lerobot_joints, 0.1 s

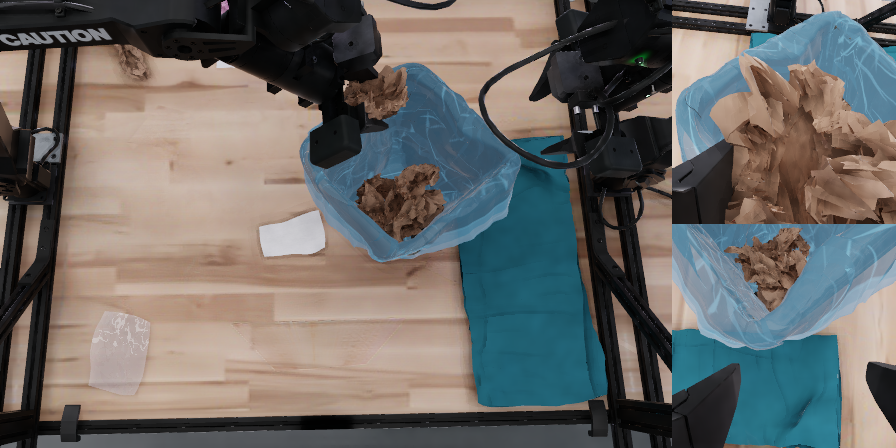R joints 7 57 74 -82 0 1, -17 -263 276, -4 43 -90, 100 9 0, 64. L joints 2 108 114 -49 2 -4, -3 -64 299, -2 -71 -70, -100 -4 8, 51. Camera -286 -10 875, 24 -1 -97, -2 -100 1
{"right_j1.pos": 7.3, "right_j2.pos": 56.8, "right_j3.pos": 74.1, "right_j4.pos": -81.6, "right_j5.pos": 0.4, "right_j6.pos": 0.6, "right_grip.pos": 80, "left_j1.pos": 1.9, "left_j2.pos": 108.5, "left_j3.pos": 114.2, "left_j4.pos": -48.6, "left_j5.pos": 1.9, "left_j6.pos": -4.2, "left_grip.pos": 64}

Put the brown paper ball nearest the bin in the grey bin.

{"right_j1.pos": 7.3, "right_j2.pos": 56.8, "right_j3.pos": 74.1, "right_j4.pos": -81.6, "right_j5.pos": 0.4, "right_j6.pos": 0.5, "right_grip.pos": 80, "left_j1.pos": -1.4, "left_j2.pos": 117.8, "left_j3.pos": 120.4, "left_j4.pos": -42.8, "left_j5.pos": 0.2, "left_j6.pos": -4.3, "left_grip.pos": 13}
